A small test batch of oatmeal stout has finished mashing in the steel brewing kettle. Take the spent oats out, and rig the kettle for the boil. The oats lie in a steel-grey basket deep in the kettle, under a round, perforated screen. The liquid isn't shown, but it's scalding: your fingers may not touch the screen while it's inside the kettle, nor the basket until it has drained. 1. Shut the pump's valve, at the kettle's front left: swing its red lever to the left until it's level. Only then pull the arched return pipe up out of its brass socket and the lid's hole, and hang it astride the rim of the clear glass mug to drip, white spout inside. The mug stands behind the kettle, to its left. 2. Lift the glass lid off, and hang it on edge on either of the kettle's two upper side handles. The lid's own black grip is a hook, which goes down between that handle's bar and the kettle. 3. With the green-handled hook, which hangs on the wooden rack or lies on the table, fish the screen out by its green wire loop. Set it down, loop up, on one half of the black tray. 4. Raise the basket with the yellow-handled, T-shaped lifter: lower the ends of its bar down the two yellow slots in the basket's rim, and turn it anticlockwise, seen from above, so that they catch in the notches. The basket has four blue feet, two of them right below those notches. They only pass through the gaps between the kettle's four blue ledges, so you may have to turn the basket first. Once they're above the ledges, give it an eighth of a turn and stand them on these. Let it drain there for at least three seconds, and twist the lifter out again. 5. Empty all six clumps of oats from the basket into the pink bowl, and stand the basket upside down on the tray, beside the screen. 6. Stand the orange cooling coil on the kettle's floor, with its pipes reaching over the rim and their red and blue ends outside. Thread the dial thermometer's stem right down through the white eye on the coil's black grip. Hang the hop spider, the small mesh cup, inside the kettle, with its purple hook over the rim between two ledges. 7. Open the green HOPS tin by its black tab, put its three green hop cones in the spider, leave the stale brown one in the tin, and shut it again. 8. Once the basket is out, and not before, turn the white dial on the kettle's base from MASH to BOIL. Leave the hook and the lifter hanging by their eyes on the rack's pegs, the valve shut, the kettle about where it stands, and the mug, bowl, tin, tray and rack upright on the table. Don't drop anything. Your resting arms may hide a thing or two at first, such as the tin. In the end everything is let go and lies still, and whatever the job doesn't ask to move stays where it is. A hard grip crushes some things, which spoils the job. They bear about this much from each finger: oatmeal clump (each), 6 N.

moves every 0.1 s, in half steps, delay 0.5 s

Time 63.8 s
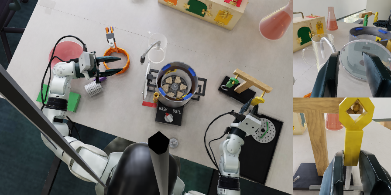C579 R589711288552504586585503448016e559705201 L480696312599501517517500401029e431696258

hold
hold
hold
R486494497500490500490 L513488490500506500500
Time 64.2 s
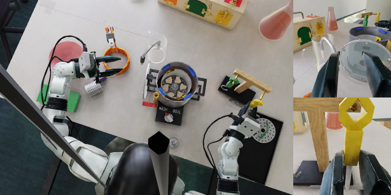C579 R588711286552504586585504448016e558705199 L480696312599501517517500401029e431696258

R471488499498482501490 L525476481501514502500
R444472499498462501490 L552452457500528504500
R423462501497448503490 L569438442500538506500
R406448502499436503490 L581426417499546509500
R396436504500432504490 L584424405498548512500
